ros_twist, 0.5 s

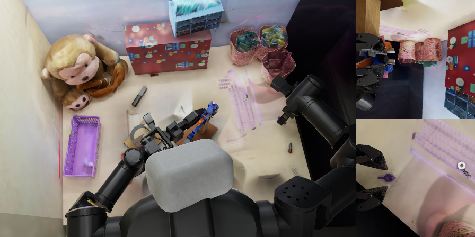R 417 -473 37, 0 0 -100, 62 -79 0, 37. L 447 -106 146, 54 -84 -2, 2 -1 100, 20. Camera 6 15 1266, 35 -2 -93, -10 -99 -2

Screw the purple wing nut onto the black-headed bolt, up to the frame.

right_twist: {linear: {x: 0.000, y: 0.001, z: -0.022}, angular: {x: 0.00, y: 0.00, z: 0.00}}
right_gripper: {position: 0.038}
left_twist: {linear: {x: 0.000, y: 0.000, z: 0.000}, angular: {x: 0.00, y: 0.00, z: 0.00}}
left_gripper: {position: 0.000}
